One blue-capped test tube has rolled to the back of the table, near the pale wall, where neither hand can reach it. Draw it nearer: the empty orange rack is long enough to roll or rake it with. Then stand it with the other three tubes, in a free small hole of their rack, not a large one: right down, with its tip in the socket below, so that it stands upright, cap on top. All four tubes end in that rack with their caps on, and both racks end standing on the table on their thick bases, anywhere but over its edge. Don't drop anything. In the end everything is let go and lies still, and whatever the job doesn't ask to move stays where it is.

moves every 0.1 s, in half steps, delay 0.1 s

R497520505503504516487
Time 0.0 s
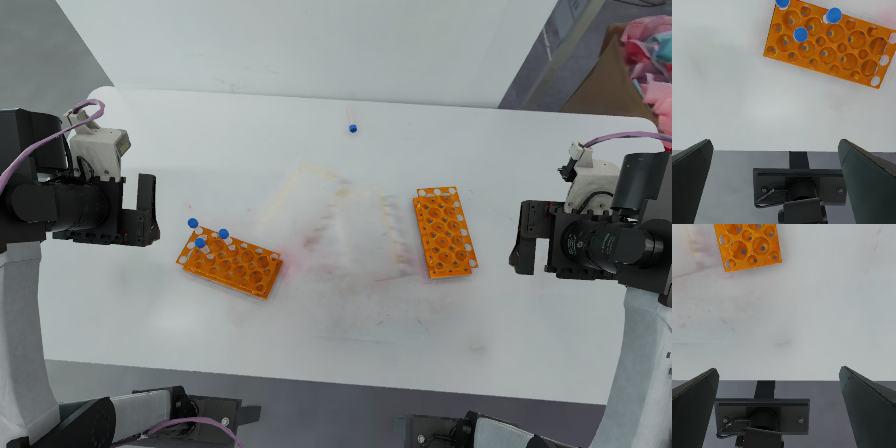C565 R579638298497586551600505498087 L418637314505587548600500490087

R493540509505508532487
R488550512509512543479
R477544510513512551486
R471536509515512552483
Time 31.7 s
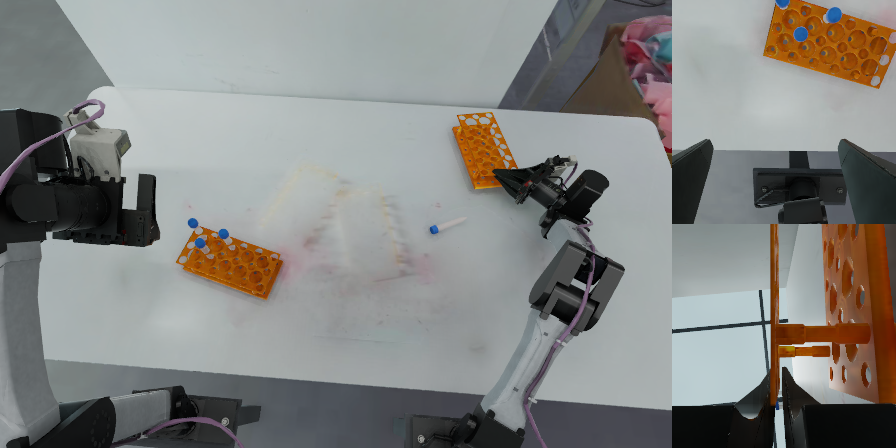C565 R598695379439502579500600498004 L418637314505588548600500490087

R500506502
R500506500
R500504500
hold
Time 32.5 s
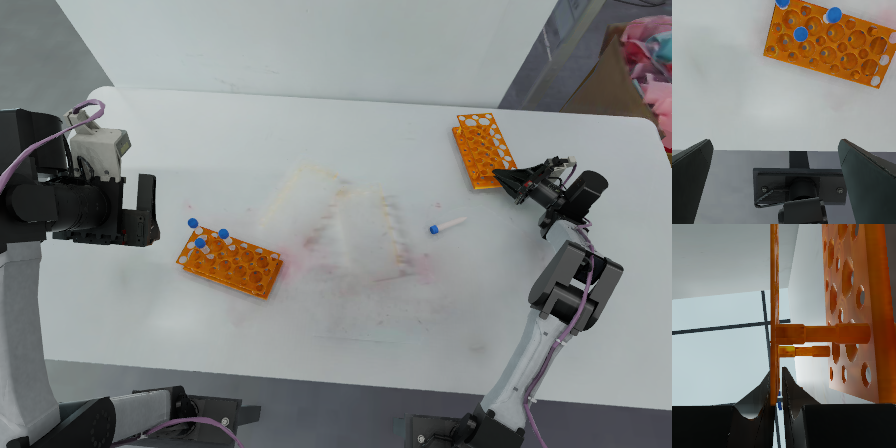C565 R599696379439501579499600498009 L418637314505588548600500490087

R514528451496500501523
R526526425492500503500
R528504428
R525432443507500491500
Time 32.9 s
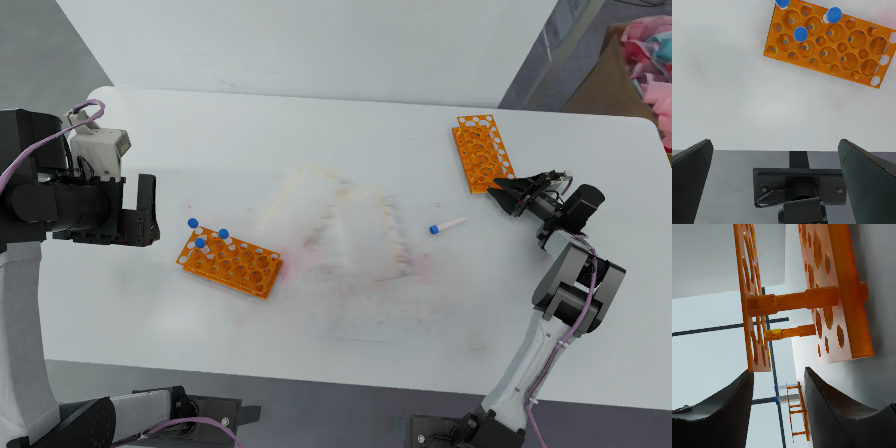C565 R600703372439502579496600494036 L418637314505588548600500490087

R514388453508498486500
R493392461515494469500
R482412469522492452500
R475452474526492441500
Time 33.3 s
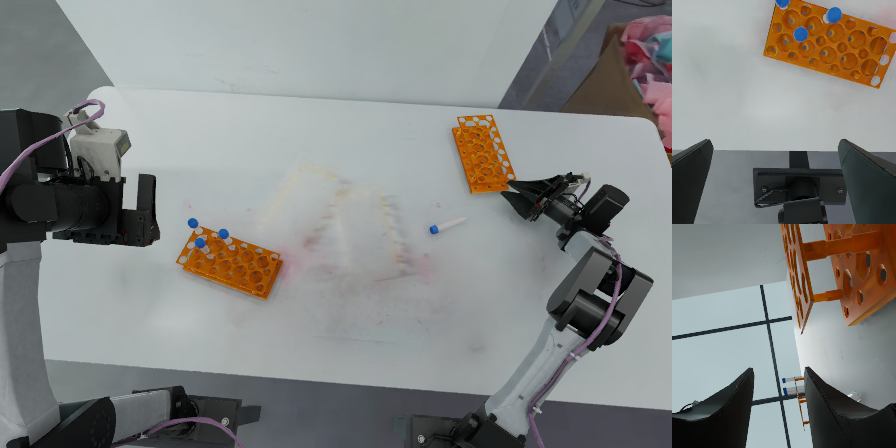C565 R603693366439506579499600491036 L418637314505588548600500490087

R474482478527494434500
R475498482525494433505
R469500487523494431505
R466498490523490431500
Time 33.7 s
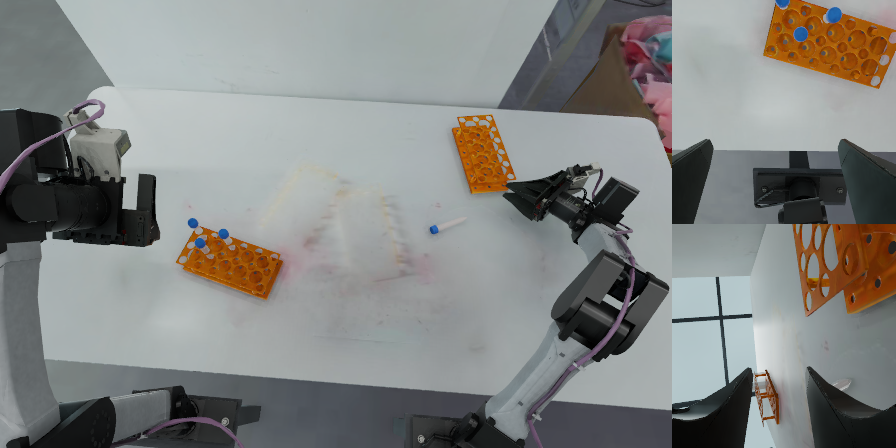C565 R600691362439516578523597498039 L418637314505588548600500490087

R467496487521488431500
R471496485519484434500
R473498484517482436500
R475500484515478436500
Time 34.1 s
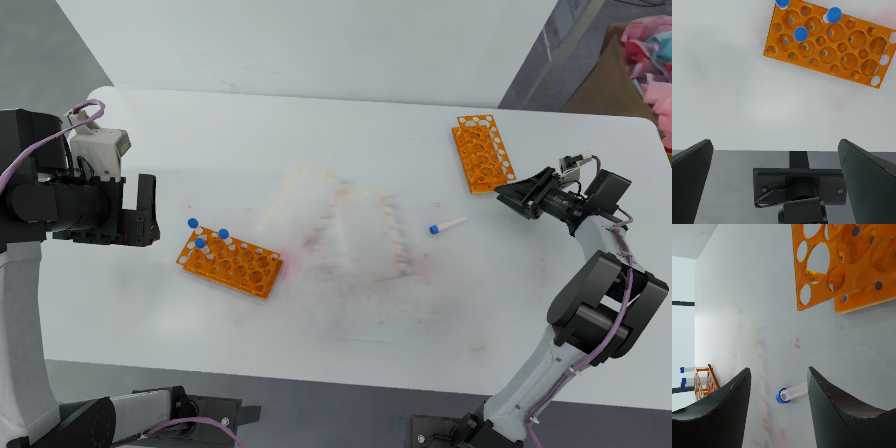C565 R596693361440528575549587507040 L418637314505588548600500490087

R475496486515476436500
R478490490517474436500
R481478493519472436500
R483472495520470438500
